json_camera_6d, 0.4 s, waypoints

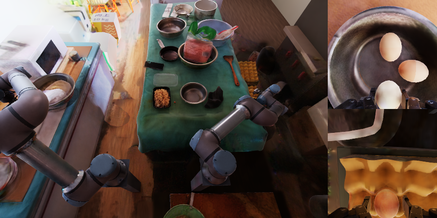R 908 -60 1591, 1 34 94, -100 4 0, 56. L -935 -6 1066, 2 53 85, -72 -58 38, 43. Camera 1405, -2 -53 -85
{"right": {"position": [0.908, -0.060, 1.591], "rotation": [0.040, 0.939, -0.343, -0.999, 0.043, 0.000], "gripper": 0.056}, "left": {"position": [-0.935, -0.006, 1.066], "rotation": [-0.695, 0.619, -0.365, -0.718, -0.582, 0.381], "gripper": 0.043}}

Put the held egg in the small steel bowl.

{"right": {"position": [0.908, -0.059, 1.594], "rotation": [0.039, 0.939, -0.342, -0.999, 0.042, 0.001], "gripper": 0.025}, "left": {"position": [-0.935, 0.003, 1.081], "rotation": [-0.696, 0.618, -0.366, -0.718, -0.582, 0.382], "gripper": 0.056}}
